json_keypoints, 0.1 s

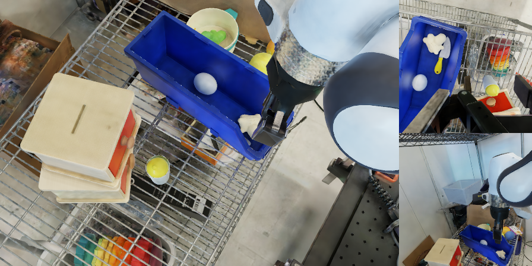R 518 27 278, 10 11 -99, -28 96 8, 56. Camera 453 290 823, 23 -32 -92, -81 -58 0
{"arm": {"points": [506.2, 13.7, 396.8, 529.0, -9.6, 275.2, 507.5, 63.1, 281.1]}}

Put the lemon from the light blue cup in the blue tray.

{"arm": {"points": [562.3, 63.9, 338.7, 595.5, 39.5, 219.7, 572.9, 112.4, 222.9]}}
